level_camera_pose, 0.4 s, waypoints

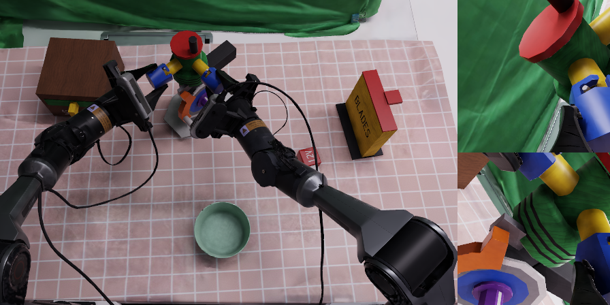R -16 701 425, -45 23 86, 51 -73 46, 35. L -135 700 436, 64 24 73, 40 71 -58, 35. Camera 912, 1 93 37, 100 -1 0
R496675356455523586551427546035 L466675359564524573540571442035

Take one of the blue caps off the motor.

R497675356456523587551427546000 L466675359565524572540570441000
